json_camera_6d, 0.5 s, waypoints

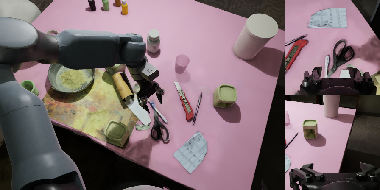R 451 291 740, 12 -51 85, 99 12 -8, 103. L 50 50 916, 29 67 68, -76 59 -26, 63. Camera 971, 0 -40 -92
{"right": {"position": [0.451, 0.291, 0.740], "rotation": [0.061, -0.854, -0.517, 0.990, 0.117, -0.076], "gripper": 0.103}, "left": {"position": [0.050, 0.050, 0.916], "rotation": [0.577, 0.445, -0.685, -0.764, 0.590, -0.260], "gripper": 0.063}}

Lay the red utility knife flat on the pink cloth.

{"right": {"position": [0.451, 0.291, 0.740], "rotation": [0.061, -0.854, -0.517, 0.990, 0.117, -0.076], "gripper": 0.103}, "left": {"position": [0.195, -0.006, 0.974], "rotation": [0.280, 0.710, -0.646, -0.955, 0.272, -0.115], "gripper": 0.062}}
